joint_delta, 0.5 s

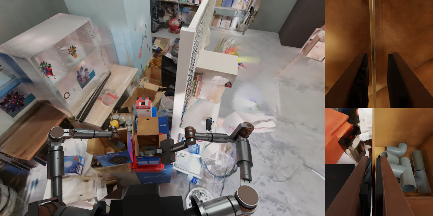R joints -15 57 18 -111 81 55 -1, 335 -38 433, 4 72 -69, 100 -2 4, 3. L joints -16 66 38 -95 -111 62 -32, 441 258 271, -13 7 -99, -61 -79 3, 14. Camera -72 -57 1453, 62 -4 -78, -6 -100 0

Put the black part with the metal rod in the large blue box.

R500500500500500500500497 L496502504499497494500505
